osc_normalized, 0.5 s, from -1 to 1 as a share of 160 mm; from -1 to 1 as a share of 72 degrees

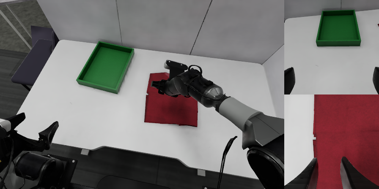R 363 -51 137, 37 24 -90, 6 -97 -24, 27. L 113 306 261, 86 -2 -50, -5 -100 -5, 100. Camera 18 -21 708, 47 9 -88, 18 -98 0

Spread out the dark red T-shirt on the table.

[0.018, 0.187, -0.287, -0.009, 0.043, 0.002, 0.47, 0.000, 0.000, 0.000, 0.000, 0.000, 0.000, -1.00]
